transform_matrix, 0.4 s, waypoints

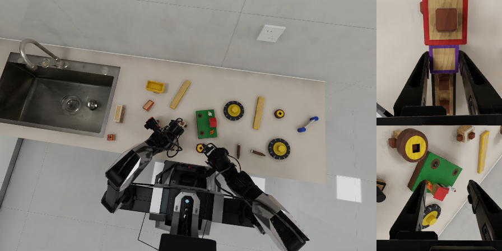R 287 -58 152, 46 45 -77, 50 58 64, 47. L 350 192 66, 36 34 -87, 70 -72 1, 31. Camera 239 20 950, 18 3 -98, 13 -99 -1
right matrix: -0.736 0.497 0.461 0.287 0.676 0.585 0.449 -0.058 -0.046 0.641 -0.766 0.152; gripper: 0.047
left matrix: 0.618 0.697 0.363 0.350 0.607 -0.717 0.343 0.192 0.500 0.009 -0.866 0.066; gripper: 0.031

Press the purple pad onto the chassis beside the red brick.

right matrix: -0.736 0.496 0.461 0.287 0.675 0.585 0.450 -0.058 -0.046 0.642 -0.765 0.152; gripper: 0.048
left matrix: 0.617 0.699 0.361 0.350 0.608 -0.715 0.345 0.192 0.499 0.006 -0.866 0.063; gripper: 0.047
